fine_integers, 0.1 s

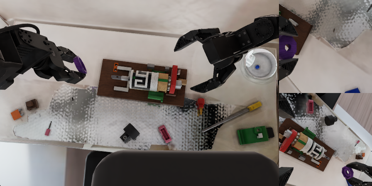R 356 -51 160, -19 58 -79, 88 46 14, 100. L 350 233 98, 16 -34 -93, 86 51 -4, 51. Camera 135 36 855, 21 2 -98, 9 -100 0
35558,-5147,15968,-12875,-22550,-5954,10035,35022,23278,9777,13864,24484,-3134,5051

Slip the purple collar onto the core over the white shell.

35564,-5141,15971,-12864,-22552,-5981,10020,34766,21305,9465,16000,23428,-3242,760
